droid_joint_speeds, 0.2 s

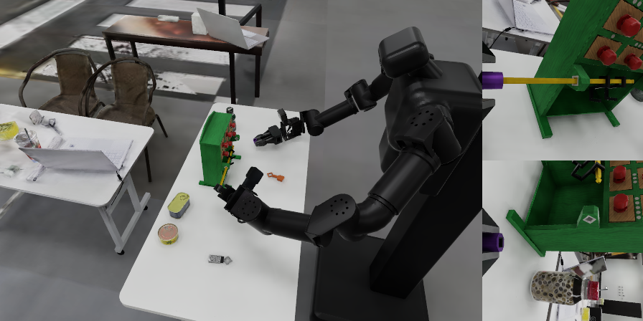R joints -16 -31 41 -57 -38 -24 17, 539 -218 44, 83 52 -21, 53 -85 0, 18. L joints -49 48 -74 -67 5 -17 -17, 594 197 129, 59 -62 -51, -70 -8 -71, 36. Camera 330 950 1042, 17 -70 -69, -97 -24 0

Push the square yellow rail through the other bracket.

[0.00, 0.00, 0.00, 0.00, 0.00, 0.00, 0.00, 1.00, -0.01, -0.08, -0.01, 0.10, -0.02, -0.03, 0.01, 0.66]
